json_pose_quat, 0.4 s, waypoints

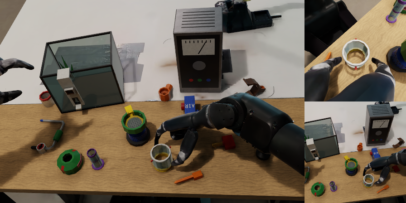R 386 -48 36, -53 46 -71, 66 75 0, 59, tips -18 65 182, -19 144 190, -26 87 129, -44 91 126, -64 96 121. L 402 242 259, 40 -55 -73, 51 -53 68, 56, tips 9 87 159, 9 168 163, 19 114 109, 37 109 105, 54 114 103. Camera 12 -189 710, 60 23 -76, 19 -97 -14
{"right": {"position": [0.386, -0.048, 0.036], "rotation": [0.355, -0.327, -0.866, -0.132], "gripper": 0.059, "thumb": [-0.018, 0.065, 0.182], "index": [-0.019, 0.144, 0.190], "middle": [-0.026, 0.087, 0.129], "ring": [-0.044, 0.091, 0.126], "little": [-0.064, 0.096, 0.121]}, "left": {"position": [0.402, 0.242, 0.259], "rotation": [0.353, 0.870, 0.331, 0.095], "gripper": 0.056, "thumb": [0.009, 0.087, 0.159], "index": [0.009, 0.168, 0.163], "middle": [0.019, 0.114, 0.109], "ring": [0.037, 0.109, 0.105], "little": [0.054, 0.114, 0.103]}}

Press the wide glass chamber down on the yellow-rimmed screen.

{"right": {"position": [0.381, -0.045, 0.026], "rotation": [0.353, -0.330, -0.865, -0.135], "gripper": 0.062, "index": [-0.020, 0.143, 0.190]}, "left": {"gripper": 0.061, "ring": [0.036, 0.109, 0.105]}}
